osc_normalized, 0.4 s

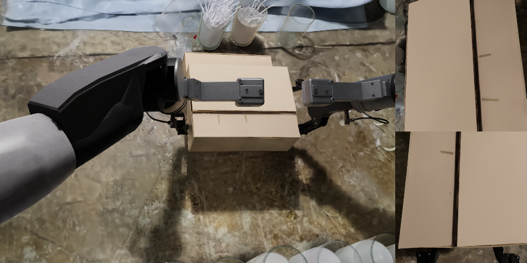R 524 -193 144, 30 45 -84, 95 -6 31, 70. L 539 39 143, 33 -33 -89, -93 5 -36, 70. Camera 163 192 859, 40 -21 -89, -14 -97 17

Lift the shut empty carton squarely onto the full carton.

[0.136, -0.026, -0.011, 0.000, 0.000, 0.000, -1.00, 0.136, -0.025, -0.008, 0.000, 0.000, 0.000, -0.97]
